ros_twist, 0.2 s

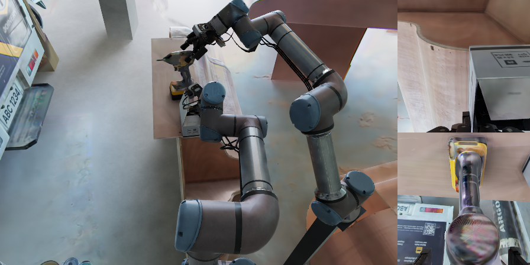R 790 11 488, 30 71 -64, -92 39 0, 88. L 581 59 338, 48 -21 -85, 47 88 5, 8. Camera -133 596 1272, 52 -38 -77, -58 -82 1

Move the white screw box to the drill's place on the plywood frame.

right_twist: {linear: {x: 0.013, y: 0.031, z: -0.017}, angular: {x: 0.00, y: 0.00, z: 0.00}}
right_gripper: {position: 0.088}
left_twist: {linear: {x: 0.006, y: -0.003, z: -0.011}, angular: {x: 0.00, y: 0.00, z: 0.00}}
left_gripper: {position: 0.008}
